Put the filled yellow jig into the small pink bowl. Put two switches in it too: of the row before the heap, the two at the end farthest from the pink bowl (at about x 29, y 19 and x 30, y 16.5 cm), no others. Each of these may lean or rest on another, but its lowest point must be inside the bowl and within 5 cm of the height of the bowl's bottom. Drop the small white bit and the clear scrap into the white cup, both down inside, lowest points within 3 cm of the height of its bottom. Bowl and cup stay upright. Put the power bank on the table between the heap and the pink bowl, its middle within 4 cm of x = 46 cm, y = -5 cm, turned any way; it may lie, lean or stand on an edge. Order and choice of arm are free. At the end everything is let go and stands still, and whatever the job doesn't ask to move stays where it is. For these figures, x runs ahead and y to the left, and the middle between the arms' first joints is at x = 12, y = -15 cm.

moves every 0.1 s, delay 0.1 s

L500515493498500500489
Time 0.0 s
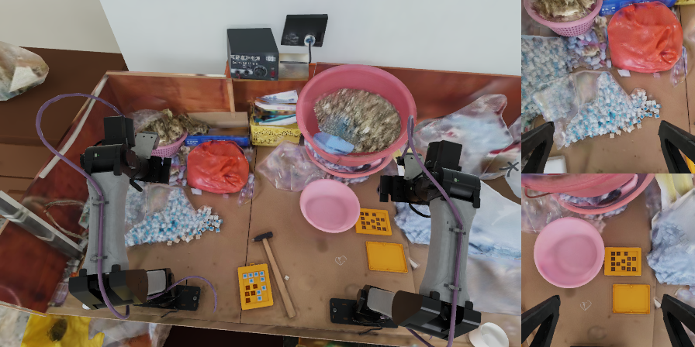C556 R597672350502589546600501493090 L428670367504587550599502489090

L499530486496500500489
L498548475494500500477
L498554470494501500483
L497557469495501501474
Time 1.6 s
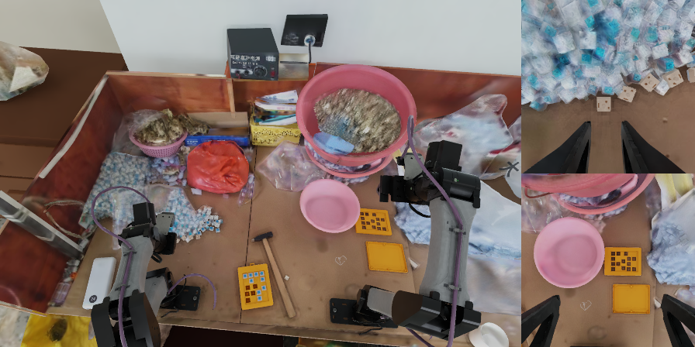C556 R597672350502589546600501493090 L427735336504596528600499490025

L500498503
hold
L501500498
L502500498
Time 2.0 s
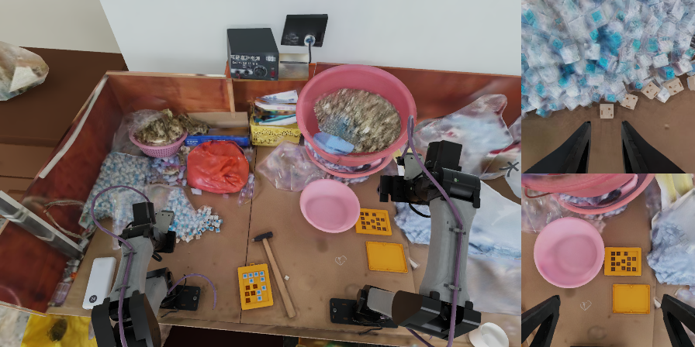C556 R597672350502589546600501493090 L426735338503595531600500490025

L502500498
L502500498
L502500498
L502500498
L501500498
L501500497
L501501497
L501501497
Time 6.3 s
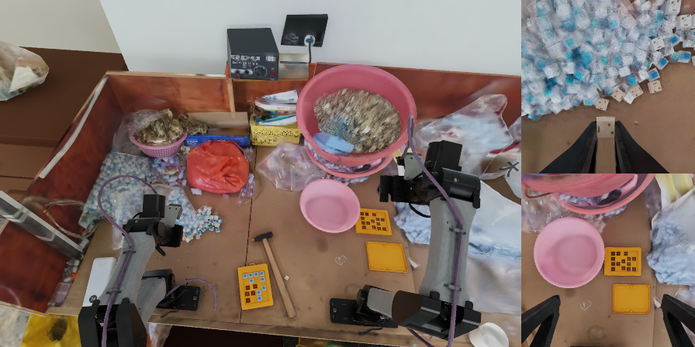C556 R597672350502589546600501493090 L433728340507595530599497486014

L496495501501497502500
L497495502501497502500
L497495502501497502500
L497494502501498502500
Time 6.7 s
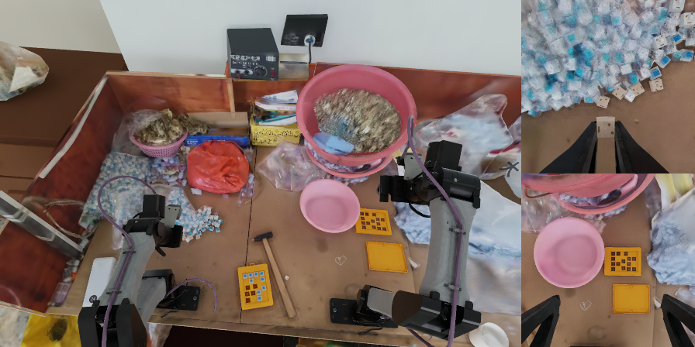C556 R597672350502589546600501493090 L433728339506595529599497488014

L497494502
L498494502
L498494503
L498494503
L498494503
L507477505502503501500
L516459507502509501500
L540454512503519500500
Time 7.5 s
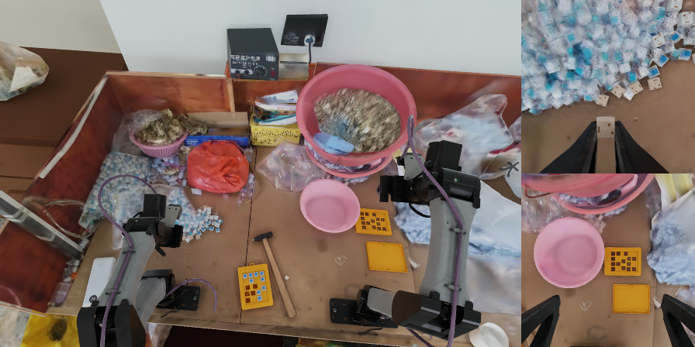C556 R597672350502589546600501493090 L434725339507595529599498485014

L557461513502525500500
L572482511500526500500
L576494514500523500500
L578498519503519499500
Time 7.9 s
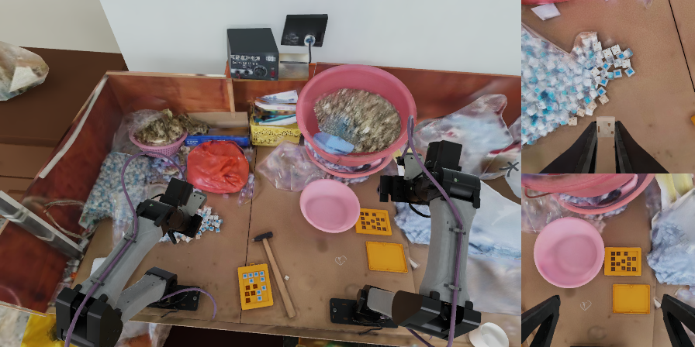C556 R597672350502589546600501493090 L454714344517594528589498454014

L581495527506516497500
L584491531508514495500
L586491533508512494500
L587492531508511494500
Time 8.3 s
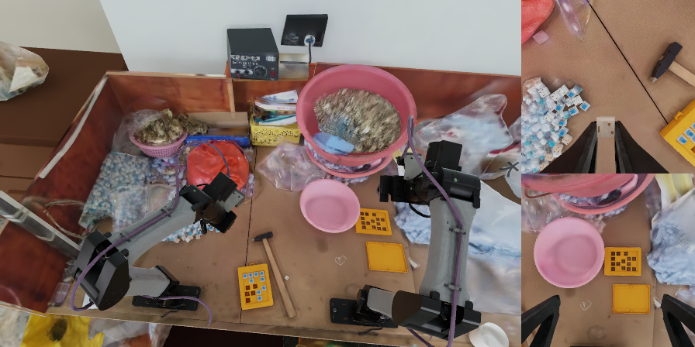C556 R597672350502589546600501493090 L480715349523595522576497435014

L587493530508511494500
L588493529507511494500
L588494528506510494500
L587495526506510494500
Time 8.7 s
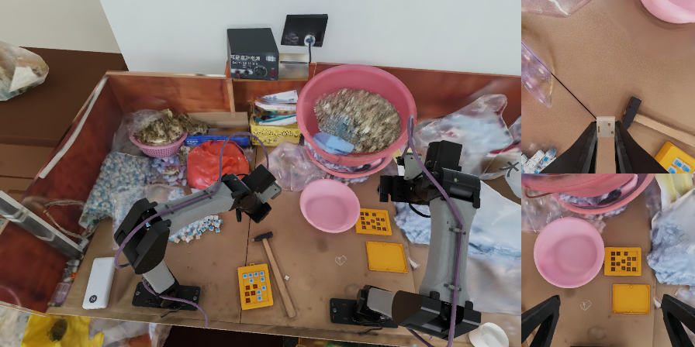C556 R597672350502589546600501493090 L508715357530593523565497424014

L587497524505511495500
L586498522505511496500
L585499521504511497500
L576513516503510498500
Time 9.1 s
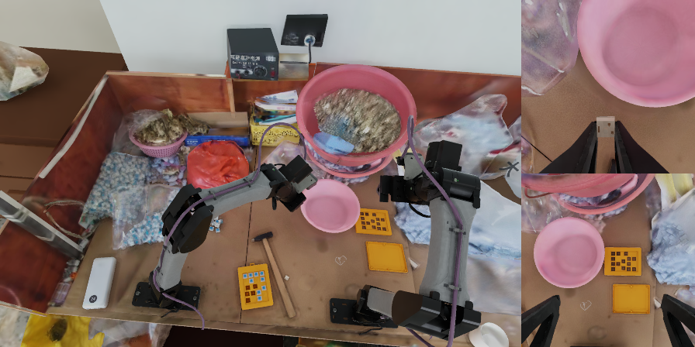C556 R597672350502589546600501493090 L537713366538589524557498418014

L568526513502509499500
L549548507500507501500
L537561505500506502500
L522560502500504502500
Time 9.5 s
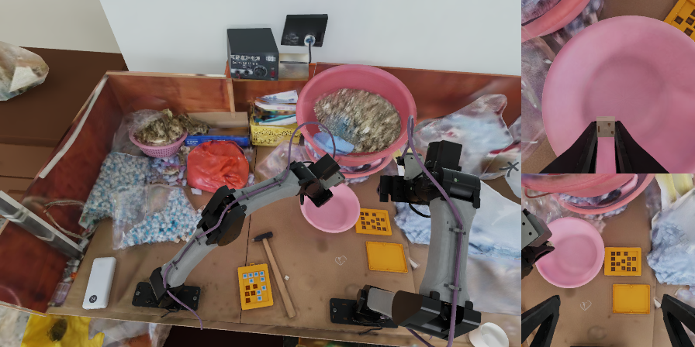C556 R597672350502589546600501493090 L559722372543587524550499414014

L519549503501503499500
L516525503502502497500
L513510503503502496500
L509506500502502498514
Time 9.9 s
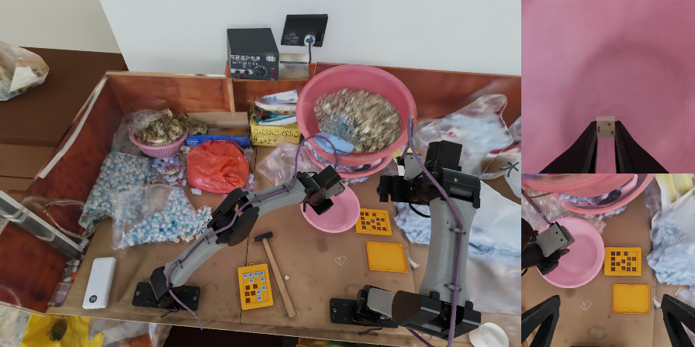C556 R597672350502589546600501493090 L562735373541588522549499413014

L507507499501502499511
L505508498501502500506
L504508498
L504508498
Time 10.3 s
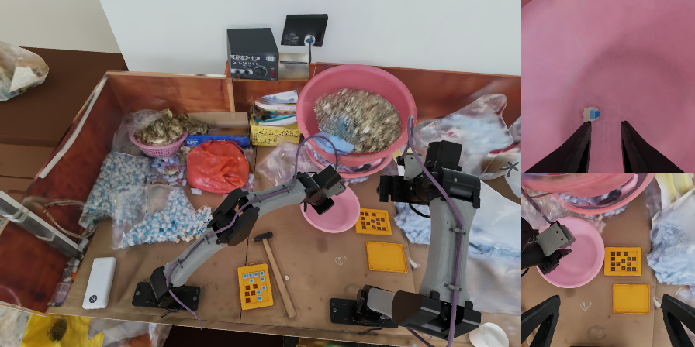C556 R597672350502589546600501493090 L563735373542588523549499413025

L504508498
L504508498
L504508498
L503508498
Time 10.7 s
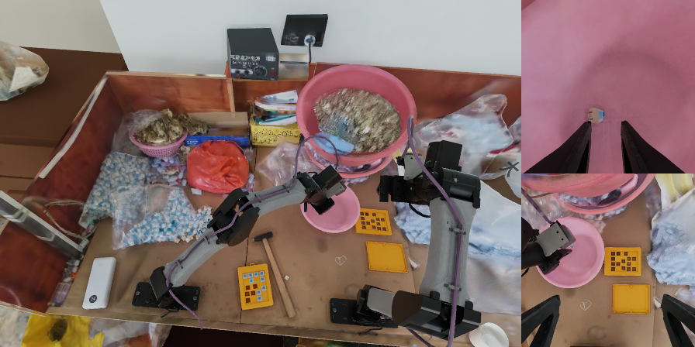C556 R597672350502589546600501493090 L564735373543587523549499413025

L502508499
L502508499
L502508500
L501508499
L501507499
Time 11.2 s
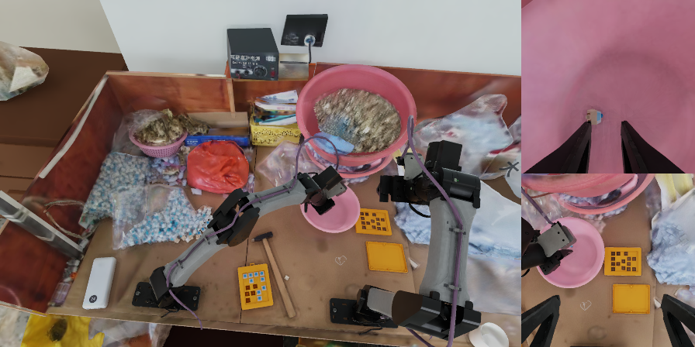C556 R597672350502589546600501493090 L564735373543587523548499412025

L501505499
L501505499
L501505499
L500505499
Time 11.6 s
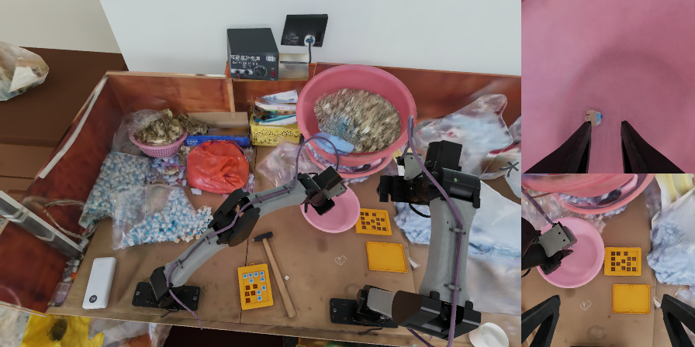C556 R597672350502589546600501493090 L564736373543587523548500412025

L500505499
L500505499
L500505499
L500505499
L500505499
L500505499
L499504500
L499502500
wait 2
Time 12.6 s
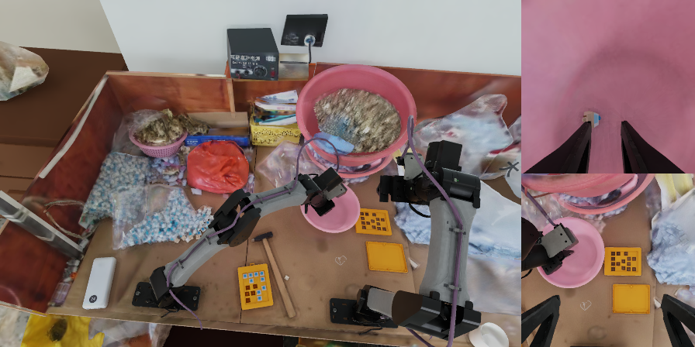C556 R597672350502589546600501493090 L564737373543587523547500412025

L497482500
L495464499
L481443496499501501500
L469422494
L446427489499501500500
L429437486499500500500
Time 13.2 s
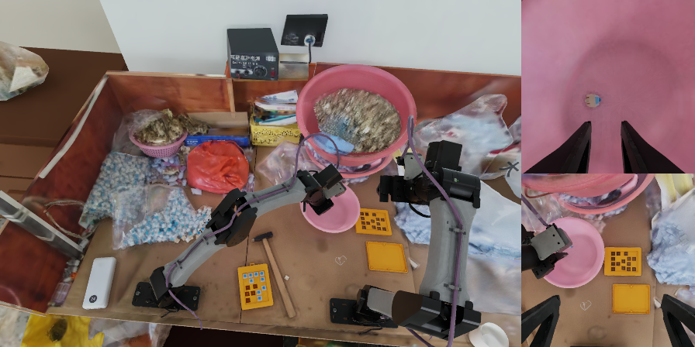C556 R597672350502589546600501493090 L559729369539590520546500411025

L418457487
L419473489500498499500
L423481489501498499500
L427480488501499498500
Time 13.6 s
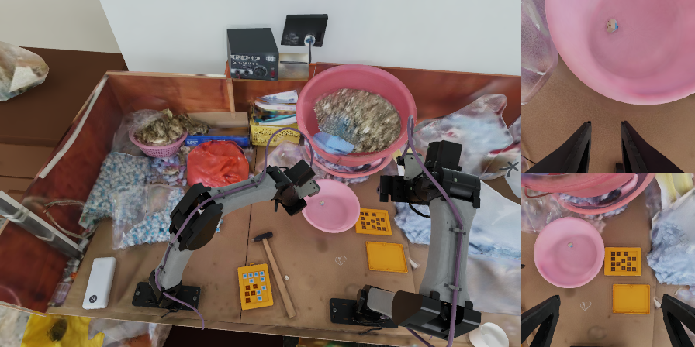C556 R597672350502589546600501493090 L532721363533593517548499412025

L428477488502498497500
L427477488502498496500
L426479487501497497500
L425483486501497498500
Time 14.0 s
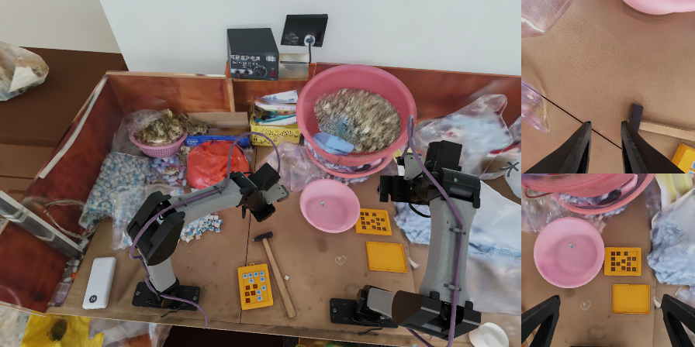C556 R597672350502589546600501493090 L506719357531593517551499414025

L423486484500496500500
L421490480499495501500
L420491478498494502500
L419493476497492502500
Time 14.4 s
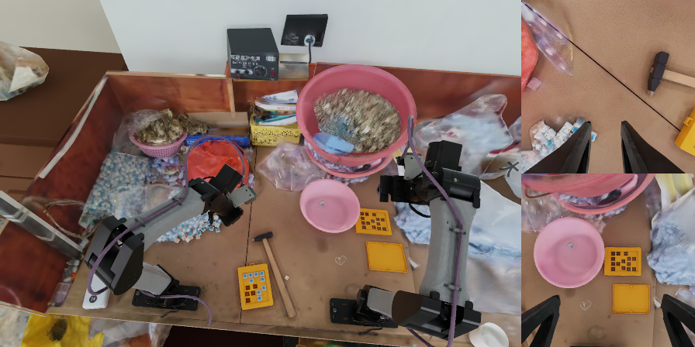C556 R597672350502589546600501493090 L481716353529593520557500418025

L420498475496489502500
L422504473496486502500
L431517472495484502500
L440527474496483501500
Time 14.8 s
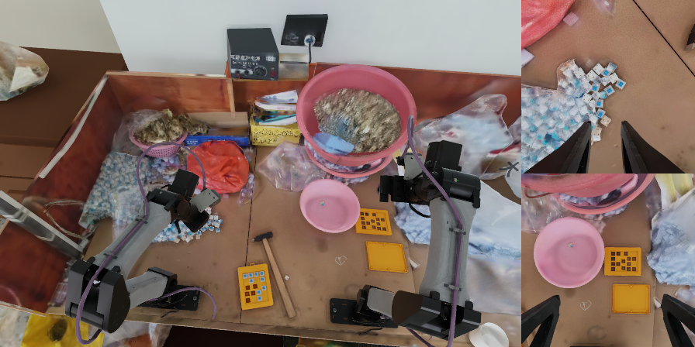C556 R597672350502589546600501493090 L454717349523594525571501430025

L451536477497483500500
L458539483499483499500
L469532492502486498500
L476525499504488498500
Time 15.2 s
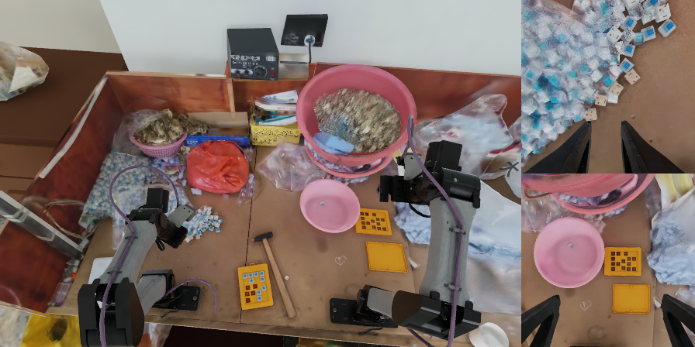C556 R597672350502589546600501493090 L436730340516597521585498448025

L487511505506494499500
L495502506505498499500
L500496506504500499500
L501496503503500498500
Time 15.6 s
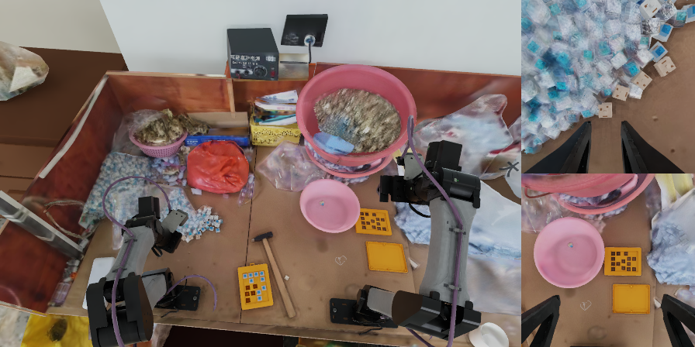C556 R597672350502589546600501493090 L432736339514596524589499454025

L501496501
L502497500
L502497500
L502497500
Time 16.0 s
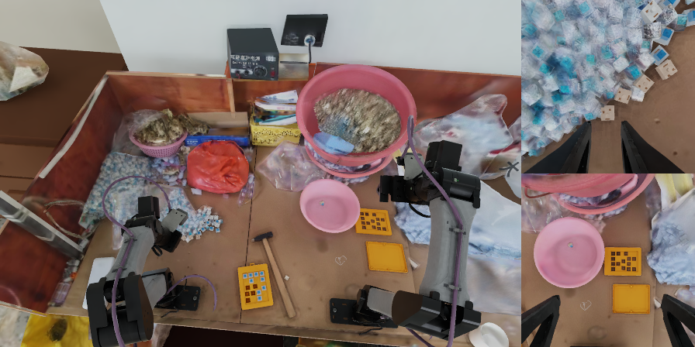C556 R597672350502589546600501493090 L432736340514596525589500454025

L502497499
L502497499
L502497499
L502497499
L502497499
L502497499
L501497499
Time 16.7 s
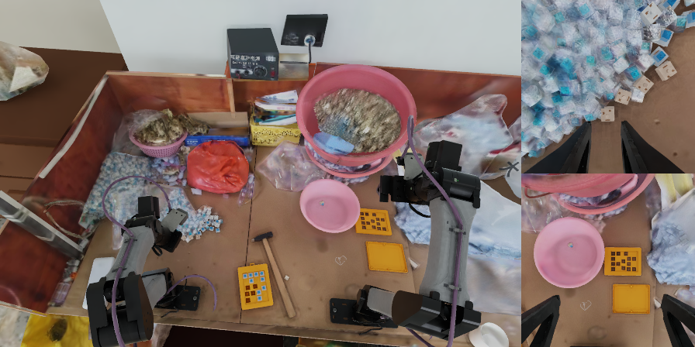C556 R597672350502589546600501493090 L432735340514596526589499454025

L501497499
L501498499
hold
hold
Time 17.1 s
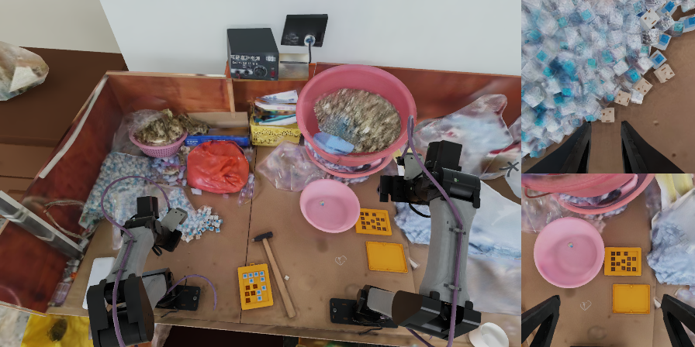C556 R597672350502589546600501493090 L432735341515595527589499454025

hold
L500505498499498500500
L500510498
L500515498500497500500
L500517500500496500500
L499516503501495500500
L498515505501495501500
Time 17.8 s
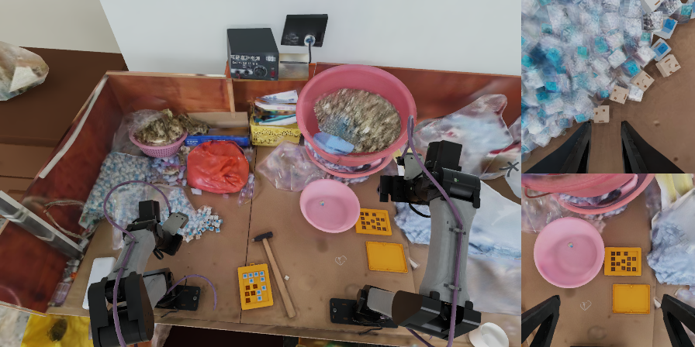C556 R597672350502589546600501493090 L432739338515596525590497456025

L498510506502496501500
L498505506502497501500
L497501505502497502500
L498501503
